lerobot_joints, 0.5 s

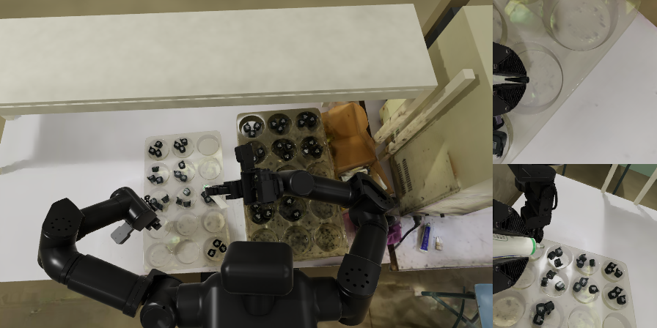R joints -61 -32 61 -125 -146 19 -66, 341 129 366, 19 69 -70, 30 -72 -62, 25. L joints 59 117 22 -114 -98 -45 -1, 293 386 71, 0 0 -100, 73 68 0, 8. Camera 35 26 1406, 35 -2 -94, -5 -100 0
{"right_j1.pos": -61.4, "right_j2.pos": -31.7, "right_j3.pos": 61.0, "right_j4.pos": -125.5, "right_j5.pos": -146.2, "right_j6.pos": 19.0, "right_j7.pos": -66.4, "right_grip.pos": 24, "left_j1.pos": 59.3, "left_j2.pos": 116.7, "left_j3.pos": 21.7, "left_j4.pos": -114.3, "left_j5.pos": -97.9, "left_j6.pos": -44.8, "left_j7.pos": -0.9, "left_grip.pos": 8}

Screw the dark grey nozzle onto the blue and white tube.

{"right_j1.pos": -63.2, "right_j2.pos": -31.4, "right_j3.pos": 62.2, "right_j4.pos": -125.2, "right_j5.pos": -146.9, "right_j6.pos": 19.1, "right_j7.pos": -67.8, "right_grip.pos": 0, "left_j1.pos": 59.2, "left_j2.pos": 116.3, "left_j3.pos": 21.9, "left_j4.pos": -114.4, "left_j5.pos": -96.9, "left_j6.pos": -44.6, "left_j7.pos": -1.6, "left_grip.pos": 0}
